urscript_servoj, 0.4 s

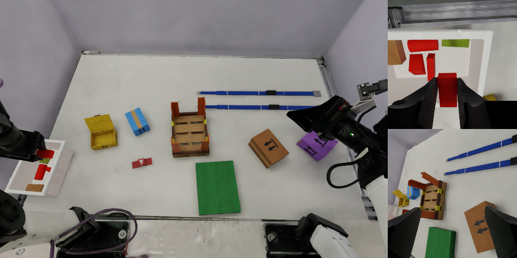R joints -24 57 38 -8 -50 22, 300 -287 216, 83 47 -29, 18 -74 -65, 91. L joints 36 87 61 -49 -16 -47, 225 505 97, 5 38 -92, 100 -6 3, 24. Camera 9 3 706, 45 1 -89, 2 -100 -1
servoj([-0.4249, 0.9983, 0.6617, -0.1336, -0.8651, 0.3760]) # right
rq_move(4) # right
servoj([0.6273, 1.5100, 1.0617, -0.8481, -0.2796, -0.8203]) # left
rq_move(188) # left

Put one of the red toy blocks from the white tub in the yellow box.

rq_move(1) # right
servoj([0.5390, 1.2037, 1.2542, -1.1469, -0.1994, -0.6776]) # left
rq_move(209) # left
